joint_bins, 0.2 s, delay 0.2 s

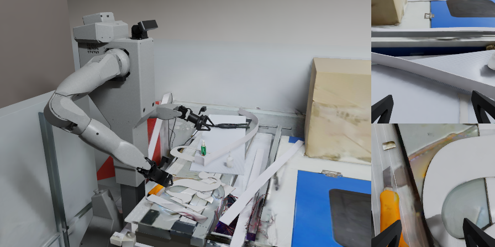R joints -12 -79 58 104 -37 2 31, 369 -315 44, 21 68 -71, 94 -33 -4, 68. L joints -31 4 2 -125 5 26 -1, 445 235 151, 93 -1 -36, -1 -100 2, 89. Camera 953 -1662 890, -32 88 -34, 94 34 0

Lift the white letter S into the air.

127 133 129 126 132 126 128 191 128 128 128 128 128 128 128 252
